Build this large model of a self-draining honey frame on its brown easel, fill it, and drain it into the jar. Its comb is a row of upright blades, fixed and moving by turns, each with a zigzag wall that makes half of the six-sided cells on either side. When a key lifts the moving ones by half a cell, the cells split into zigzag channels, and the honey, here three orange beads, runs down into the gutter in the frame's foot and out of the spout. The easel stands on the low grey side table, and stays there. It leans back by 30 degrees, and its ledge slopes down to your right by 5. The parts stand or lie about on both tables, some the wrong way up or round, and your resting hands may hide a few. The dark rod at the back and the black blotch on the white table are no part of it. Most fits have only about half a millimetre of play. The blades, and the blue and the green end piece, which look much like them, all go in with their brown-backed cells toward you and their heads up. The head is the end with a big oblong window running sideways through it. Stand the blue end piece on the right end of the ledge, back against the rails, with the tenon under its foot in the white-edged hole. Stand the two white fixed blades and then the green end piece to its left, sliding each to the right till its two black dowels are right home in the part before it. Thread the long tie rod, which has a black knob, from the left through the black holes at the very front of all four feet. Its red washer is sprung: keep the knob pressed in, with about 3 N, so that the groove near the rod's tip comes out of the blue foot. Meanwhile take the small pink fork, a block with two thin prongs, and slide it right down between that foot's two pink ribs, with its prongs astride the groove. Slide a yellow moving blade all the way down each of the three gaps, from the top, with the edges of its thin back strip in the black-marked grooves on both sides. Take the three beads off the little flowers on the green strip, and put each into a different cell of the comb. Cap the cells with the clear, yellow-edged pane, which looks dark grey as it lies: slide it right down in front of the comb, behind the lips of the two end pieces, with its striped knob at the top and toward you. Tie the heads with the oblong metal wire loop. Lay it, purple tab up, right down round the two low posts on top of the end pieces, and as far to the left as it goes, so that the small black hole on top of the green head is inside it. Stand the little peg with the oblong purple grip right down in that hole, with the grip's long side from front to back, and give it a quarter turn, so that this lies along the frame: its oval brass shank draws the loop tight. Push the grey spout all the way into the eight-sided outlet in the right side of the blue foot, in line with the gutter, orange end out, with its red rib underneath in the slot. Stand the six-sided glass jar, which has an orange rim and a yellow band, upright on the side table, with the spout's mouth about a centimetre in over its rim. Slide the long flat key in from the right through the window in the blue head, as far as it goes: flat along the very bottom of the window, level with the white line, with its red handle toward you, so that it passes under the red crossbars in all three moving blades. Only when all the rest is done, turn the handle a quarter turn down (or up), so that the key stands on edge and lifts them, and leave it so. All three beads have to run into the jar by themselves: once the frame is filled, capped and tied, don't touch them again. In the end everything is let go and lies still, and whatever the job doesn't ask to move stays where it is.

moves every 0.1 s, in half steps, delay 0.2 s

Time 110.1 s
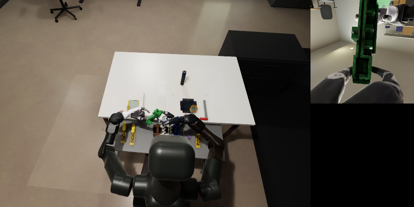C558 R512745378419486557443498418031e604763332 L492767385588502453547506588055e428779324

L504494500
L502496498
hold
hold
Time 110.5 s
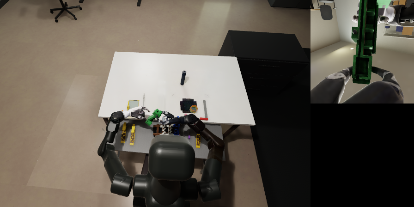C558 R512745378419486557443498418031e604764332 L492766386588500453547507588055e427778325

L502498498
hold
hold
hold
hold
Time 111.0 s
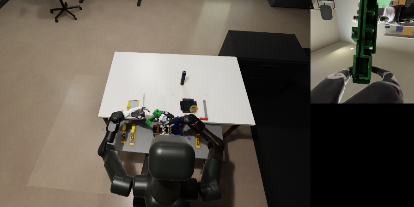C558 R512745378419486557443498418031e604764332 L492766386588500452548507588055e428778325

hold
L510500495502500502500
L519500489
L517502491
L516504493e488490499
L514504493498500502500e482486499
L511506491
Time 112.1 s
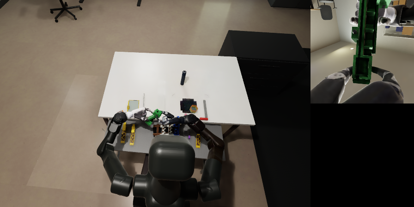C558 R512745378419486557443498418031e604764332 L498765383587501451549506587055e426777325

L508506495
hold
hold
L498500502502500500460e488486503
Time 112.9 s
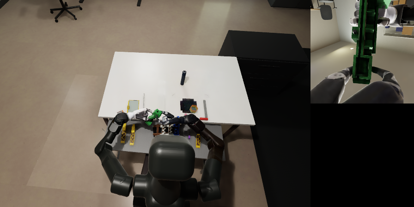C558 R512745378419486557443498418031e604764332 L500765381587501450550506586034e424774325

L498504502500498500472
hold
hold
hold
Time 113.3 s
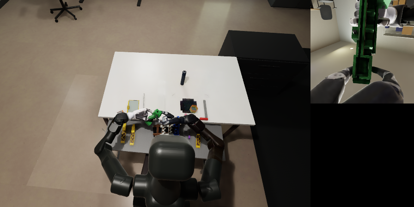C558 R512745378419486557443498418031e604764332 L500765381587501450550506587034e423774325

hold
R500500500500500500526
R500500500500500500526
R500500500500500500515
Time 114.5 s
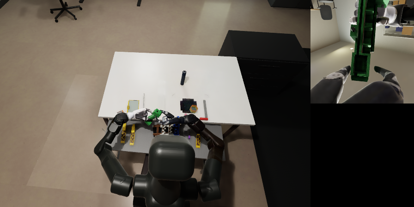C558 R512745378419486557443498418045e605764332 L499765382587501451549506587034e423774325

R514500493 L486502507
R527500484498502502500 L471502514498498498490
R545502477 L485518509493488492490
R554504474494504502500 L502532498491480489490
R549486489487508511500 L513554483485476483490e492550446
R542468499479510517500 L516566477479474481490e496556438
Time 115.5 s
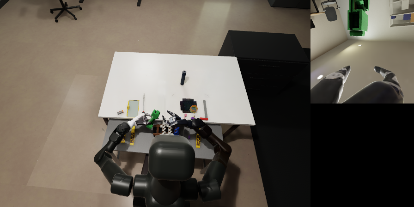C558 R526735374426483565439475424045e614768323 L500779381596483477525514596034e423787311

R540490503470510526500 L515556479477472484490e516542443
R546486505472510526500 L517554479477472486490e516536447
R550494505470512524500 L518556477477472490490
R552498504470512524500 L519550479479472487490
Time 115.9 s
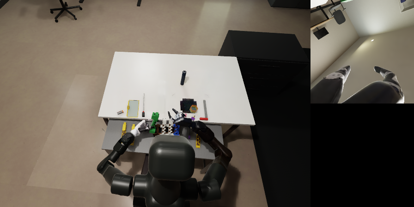C558 R534730375435483574442449437045e616773318 L502790378596473501506527596034e428797299

R554506502470510524500e507536457 L519548479477472488490
R556510502470510524500e505538456 L517548479477472488490e537532451
R552520498470510524500 L517560487481478491490e536524466
R548524497469508522500 L518572493485484493490
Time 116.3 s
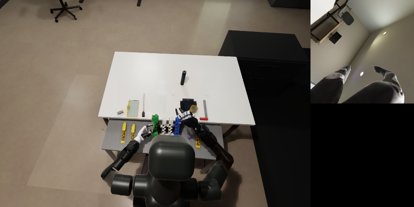C558 R546728377444488582448428454045e618778311 L504800375591468526488540591034e434803290

R534518498479506515500 L512554499490490497490
R538520495479506515500 L506524500494496498490
R550524493471508522500 L502502498
R559534488468510524500e498540438
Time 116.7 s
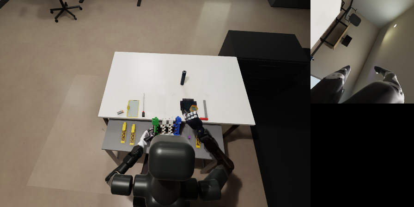C558 R553731376448495586457415469045e620783303 L507810374588468534484548586034e439806286

R559544484467508522500e494542434
R553554478466508524500
R550560475464508525500
R533538482479504515500
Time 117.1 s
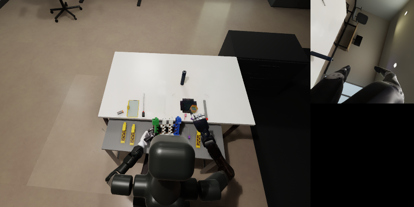C558 R565737374455506589470405491045e620789293 L507809374588467534484548586034e439807286

R531540480479504513500e487528449
R540548475473504518500e482532437
R528540476479502515500
R524550472477502516500
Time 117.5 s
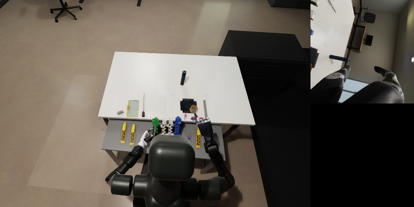C558 R574743370457515589482402507045e620793283 L507809374588468534484548586034e439807286

R532552466473504518500
R532548468477504516500e482520437
R528552464477502514500e477520431
R523558456475502518500
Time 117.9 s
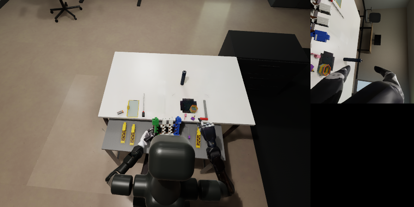C558 R579751364457524587492403522045e618796271 L507809374588468534484548586034e439807286

R521558456477502518500
R523558454477502516500
R523560450475502516500
R521558450477502514500e481498421
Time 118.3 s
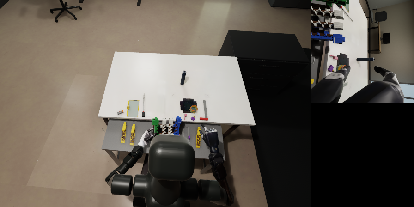C558 R583761356454531583503407536045e615798258 L507809374588468534484548586034e439807286

R514544465483502509500e478502445
R506540472487500509500
R502538472488498507500
R506536476488500507500
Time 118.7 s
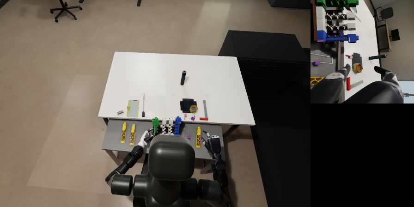C558 R586769349452537580510412546045e613797247 L507809374588468534484548586034e439807286

R507530480490500507500
R505524484492500505500
R505520486494500504500
R503516488494500504500
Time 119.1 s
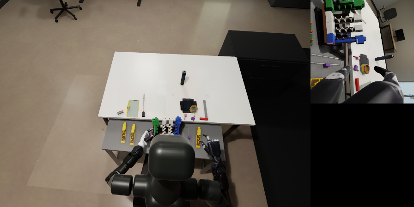C558 R587774345451540577512415551045e612796241 L507809374588468534484548586034e439807286

R503516490494500502500
R503516490494500502500
R503516490e487502485
R501512492e485504489
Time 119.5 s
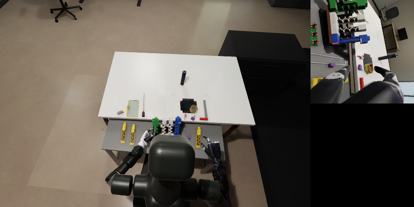C558 R588777343450541576514417554045e612795238 L507809374588468534484548586034e439807286

R500508496
R500506498
R500504498
hold
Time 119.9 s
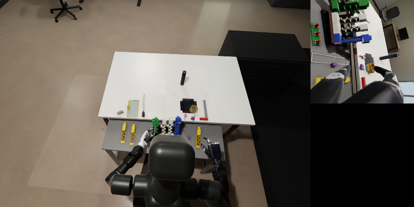C558 R588778342450541576514417554045e610795237 L507809374588468534484548586034e439807286

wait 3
L502504502
L502508504
L502510506
L504508504502500498490
L506506504
L506508504
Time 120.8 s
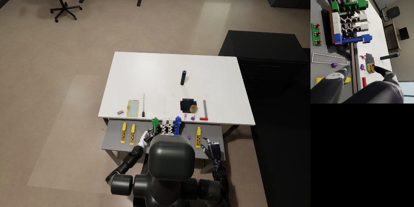C558 R588778342450542576514417555045e610795236 L506811375588468535483548586034e440807286

L506504502
L504500502
hold
hold
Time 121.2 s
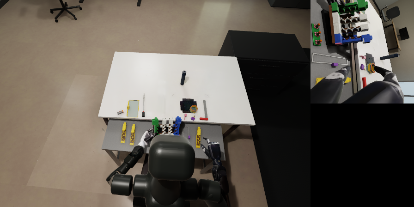C558 R588778342450542576514417555045e610795236 L507812375588467535484548586034e441807286

hold
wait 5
L500500500500500498515
L500500500500500498515
L500500500500500500511
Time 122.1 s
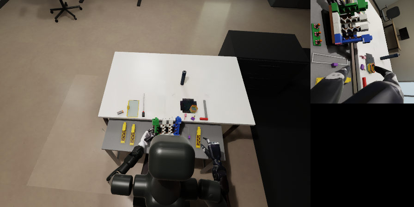C558 R588778342450542576514417555045e610795236 L507812375588466534484547587034e441807286

hold
hold
L500504498
L500504498
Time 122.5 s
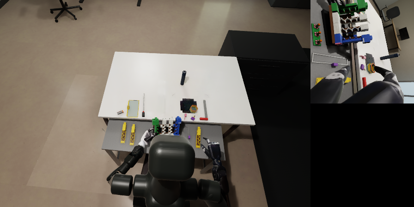C558 R588778342450542576514417555045e610795236 L507812375588466534484547587037e441807286

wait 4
L484506495
L467514490498498500500
L463510486498500504500
L467502482497500508500
L487486485499504518500
L505478490500506528500
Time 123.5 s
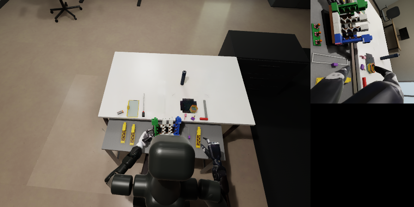C558 R588778342450542576514417555045e610795236 L502813373589469534483547587037e437806285

L511478489502506534500
L509480491506506536500
L503494490508504536460e460470537
L497502490508502536460e459466541
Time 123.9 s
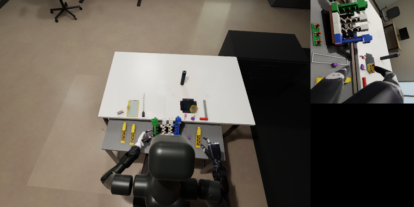C558 R588778342450542576514417555046e610795236 L503810371594489532475543587037e431803287

L491512491511502537493
L489516493510502535500
L493514492505500522500
L500512498505500512500e482478529
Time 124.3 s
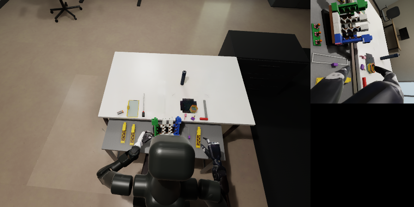C558 R588778342450542576514417555046e610795236 L502813369594511532466530589000e425798292

L504514502505500510500e484476537
L502514504505502512500
L502512506505500510500
L504514504503498508500
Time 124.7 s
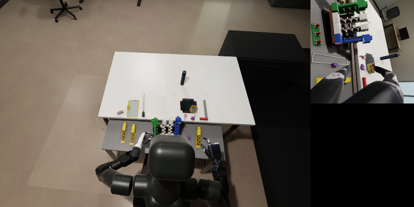C558 R588778342450542576514417555046e610795236 L502815368593517532465525590000e424796296

L504514504503498508500e498488528
L506510502502500506500e494482532
L502502504
L496498504
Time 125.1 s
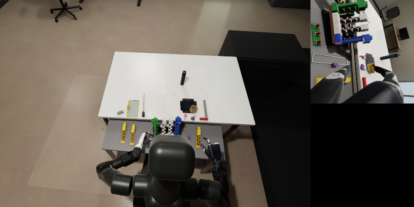C558 R588778342450542576514417555046e610795236 L503818368592521533463522590000e424795299

hold
hold
hold
hold
hold
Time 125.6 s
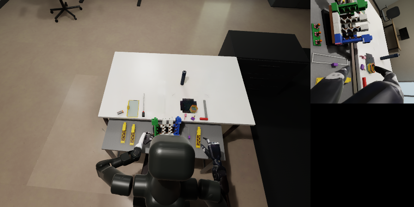C558 R588778342450542576514417555046e610795236 L503818369592522533463521590000e423794301

L506502502
L512502501
L512502499
L516502499e507496520
L516504499e507494522
L514500501
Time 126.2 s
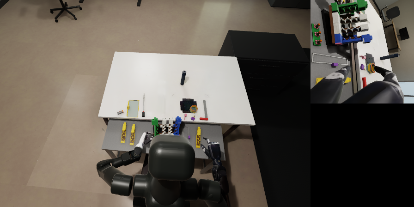C558 R588778342450542576514417555046e610795236 L504818369592522534462522590000e424794302

L514498501
L516502501
L516502499
L510502499
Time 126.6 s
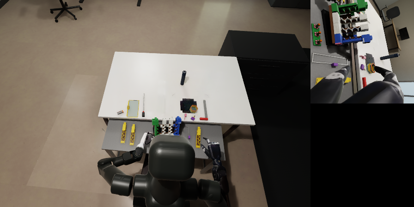C558 R588778342450542576514417555046e610795236 L506818369592521533462521590000e425793304

L506502500e503496510
L504502498e501496510
L504500498
hold
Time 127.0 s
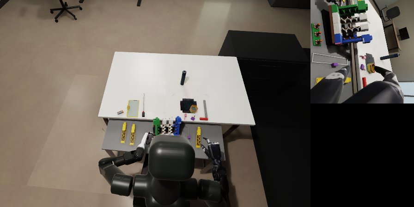C558 R588778342450542576514417555046e610795236 L507818369592522534462521590000e426793305

hold
R494512526502490496485 L492494495
R486524553503478492485 L481486491
R488522563505476490495 L475486490502502500500
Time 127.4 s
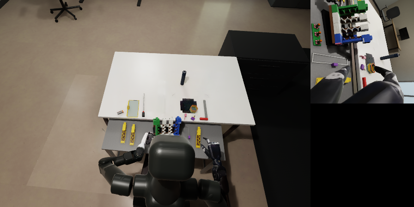C558 R587780343448543574512418556044e612796239 L507818369592521533462521590000e425793305

R490516567507474483500 L477492492510508501540
R491520571509472479500 L483496489518514501540
R498510554507482483500e563466572 L487502491514508501522
R498508554507482480500e569454574 L486504495518512503505
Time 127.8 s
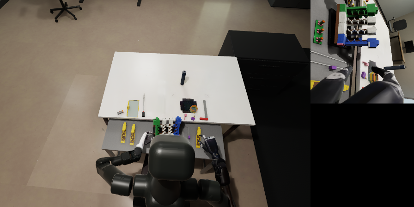C558 R584787354438546564495416554036e618794251 L505814367594518529468515594032e422791304

R498514560510476469500 L488496495528520504500
R501518568510474465500 L480498499531522510500
R497508570512474467500e545448605 L480500501529522512500
R495508569512476467500e543438603 L482498503529520514500
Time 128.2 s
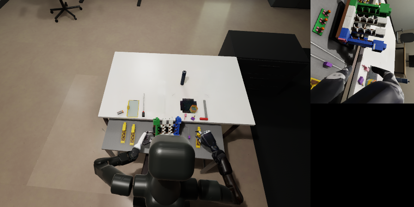C558 R582792364436553556474417549036e627788267 L503814366597516520480498598034e419789304

R503504568514478463500 L482496505531520516500
R501498568516480465500 L484496505529520518500e492492503
R496498564514480465500 L482496507529518520500e492492501
R496496564516480463500e512426595 L481494511529516520500
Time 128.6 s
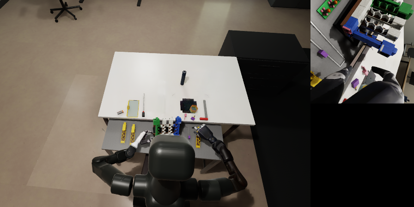C558 R579799374440564548449423538036e633779285 L501814365597524508498476597034e417786305

R498492566518482463500 L483498509528516522500
R499488568518484463500 L485494513528514526500
R492492565516484465500e483446581 L485494513528512528500
R488498559516484465500 L485494513528510528500
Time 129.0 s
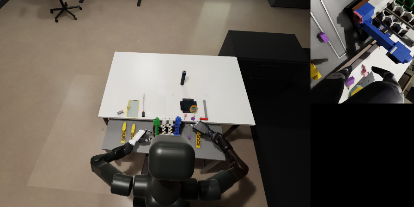C558 R578803384452575546427437525036e633768301 L499813367593537504513458590034e415783307

R488494561516486465500 L485492513528508528500e487478509
R482498557514486465500 L485492513528506528500e486480507
R480504554514486463500e466454566 L485492513528504528500
R478502554514488465500e464452565 L487492513528502528500
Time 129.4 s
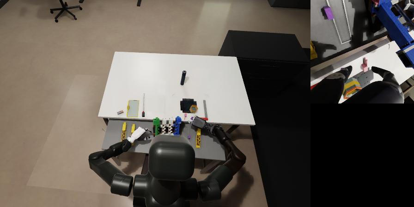C558 R577807393468582547410458513036e629761314 L496813369584554507528446579034e413778310

R480492559518488465500 L487490515528502528500
R480490561518490465500 L489492515528500528500
R478500554516492463500 L489494515528500528500
R476516554514492467500e444472554 L489494513528498528500
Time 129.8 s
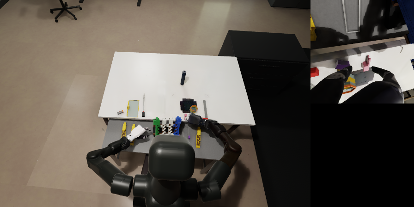C558 R576810402486585551402482504036e622755324 L494812372571568519541439568034e411775311

R474526556512492471500e430480557 L489496513528498528500
R475504542509496485500 L489496513528498526500
R471486522506496498500 L489498515528496526500
R486492507 L491498517528496526500
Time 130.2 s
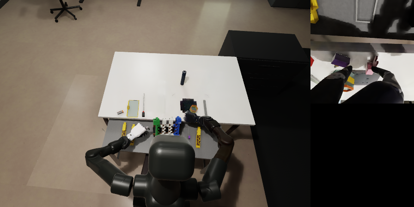C558 R574815411502583556400502501036e614752332 L492811375556575534552435556034e410772313

R498494504 L495500514528498524500
R500496502e497482508 L493500517530498524500e505516492
R500496502e497480508 L491502519530498526500e507524485
R498490506 L489504521528496524500
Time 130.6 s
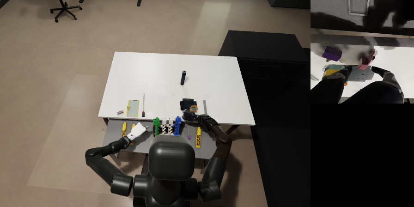C558 R573816411502583556400502500036e612751333 L490811379541575552564436543034e410772313

R498492504 L489508519528498524500
L490504523530500524500
R502504498 L492506523528502524500e511524489
R502502500 L492502527528502526500e513528487
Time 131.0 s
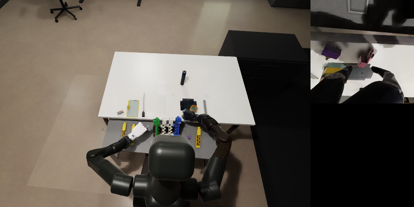C558 R572814412501582557400502499036e611749334 L488812383527568568574440531034e412775312

Re495484508 L488506527526500524500
Re495482508 L488512525524504526500
R498494504 L490508529526504528500
R496494502 L492502533526506530500e514512503
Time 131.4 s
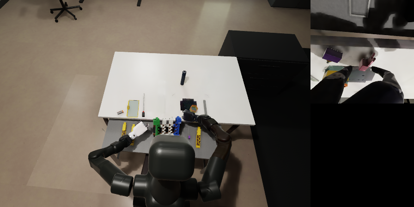C558 R573815411502582557400503499036e611748335 L486813388516558580585451518034e414778312

R500504496 L494502532522508531500e516514503
R502506496 L488504535518506531500
L488512533516506535500
L491506541516506535500e516496523
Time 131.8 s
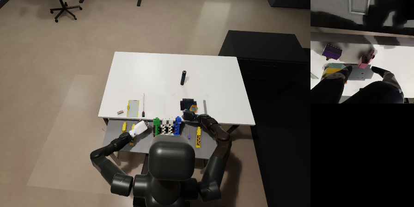C558 R572814411501582557400502499036e611747335 L484814394509547588595469506034e417778315

L495502542514508535500e518496523
Re494488506 L496500528507504520500
Re494486506 L498498524505502512500
R496496502 L500504524505502510500
